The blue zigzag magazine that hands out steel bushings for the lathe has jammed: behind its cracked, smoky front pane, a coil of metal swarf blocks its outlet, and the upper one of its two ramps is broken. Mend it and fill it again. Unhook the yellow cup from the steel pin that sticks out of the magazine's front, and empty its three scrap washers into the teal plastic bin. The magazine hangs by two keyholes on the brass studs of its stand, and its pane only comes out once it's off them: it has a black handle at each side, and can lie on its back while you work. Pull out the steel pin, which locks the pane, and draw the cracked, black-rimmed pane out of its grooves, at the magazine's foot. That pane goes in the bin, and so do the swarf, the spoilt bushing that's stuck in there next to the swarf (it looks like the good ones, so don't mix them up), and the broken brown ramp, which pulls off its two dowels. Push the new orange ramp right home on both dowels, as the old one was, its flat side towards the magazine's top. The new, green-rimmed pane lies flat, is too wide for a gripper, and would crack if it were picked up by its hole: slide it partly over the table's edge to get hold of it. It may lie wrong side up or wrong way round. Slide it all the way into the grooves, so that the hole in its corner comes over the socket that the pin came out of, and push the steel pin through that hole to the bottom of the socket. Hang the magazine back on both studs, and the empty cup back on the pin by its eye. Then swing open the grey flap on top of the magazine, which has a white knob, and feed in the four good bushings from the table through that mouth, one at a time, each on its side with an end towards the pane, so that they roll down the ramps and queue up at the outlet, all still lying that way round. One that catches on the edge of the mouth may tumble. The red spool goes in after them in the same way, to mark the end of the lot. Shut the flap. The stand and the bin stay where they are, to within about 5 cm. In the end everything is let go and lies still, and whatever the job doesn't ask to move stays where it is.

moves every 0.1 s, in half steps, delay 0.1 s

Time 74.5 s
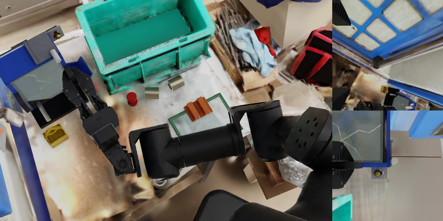C570 R440714354445486582583499556012e557712314 L455625214455582536561499579108e518595125

hold
R503500495
R507500489
R508502485
R508504485
R505504488
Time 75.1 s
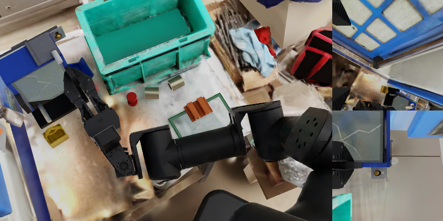C570 R441713353445485582583500556012e558712314 L455625214455582536561499579108e518595125

R507504489
R507506486
R505506488
R502506493
